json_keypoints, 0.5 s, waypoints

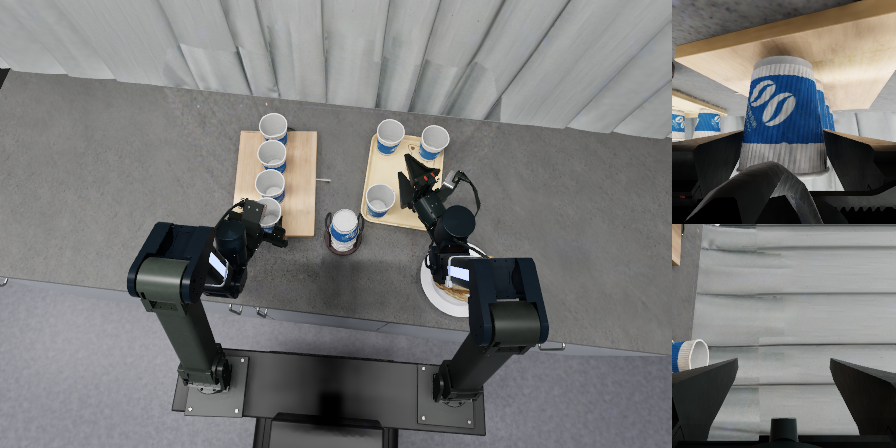R 456 -132 257, 87 49 0, 0 0 100, 83. L 381 192 99, 82 -24 -52, 28 96 -1, 72. Camera 56 6 1002, 33 1 -94, 6 -100 1
{"right": {"points": [351.6, -190.7, 256.2, 456.4, -131.7, 205.3, 455.9, -131.7, 307.9]}, "left": {"points": [282.5, 220.5, 161.7, 393.4, 235.9, 98.8, 368.2, 147.8, 99.6]}}

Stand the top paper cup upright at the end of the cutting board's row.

{"right": {"points": [351.2, -190.7, 255.7, 455.9, -131.7, 204.3, 455.6, -131.7, 307.8]}, "left": {"points": [285.5, 220.8, 143.1, 397.3, 234.9, 82.2, 372.6, 149.1, 82.6]}}
